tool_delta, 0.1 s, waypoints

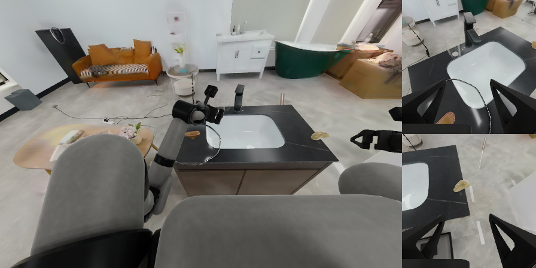R 620 399 321, 15 74 66, 98 0 -21, 89. L 44 374 506, 48 55 68, 81 1 -58, 89. Base. Camera 554, -3 72 70, 100 5 0

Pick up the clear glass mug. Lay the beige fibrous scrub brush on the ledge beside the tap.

R500500500500500500500 L499499500501499500500 B515504499
